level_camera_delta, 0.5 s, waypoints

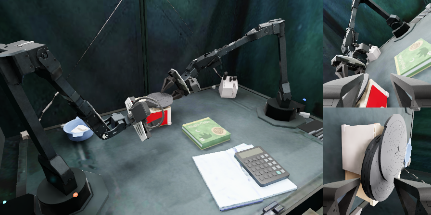R 16 407 861, -71 55 -43, -48 -83 -26, 54. L -16 375 651, 81 3 59, 42 68 -60, 45. Camera 509, 0 48 88, 100 1 0

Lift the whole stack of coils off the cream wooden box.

R505504505473482531491 L536491448537494522493
